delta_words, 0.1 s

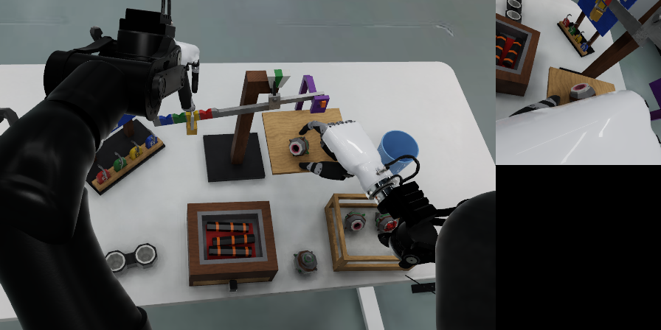R 198 724 469, -84 50 23, -7 -50 86, 51, tips -45 115 187, -44 183 202, -49 123 148, -68 130 137, -88 137 128. L -10 620 487, 45 88 -16, 4 16 99, 37, tips 36 109 189, 39 181 200, 43 125 148, 65 130 140, 85 134 133. Camera 850, 11 86 51, 99 -13 0

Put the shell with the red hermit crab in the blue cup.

R right 13 up 7 near 3 tipaway 0 open 6t500500500i500500500 L right 0 tipaway 0 open 5t500500500i500499500
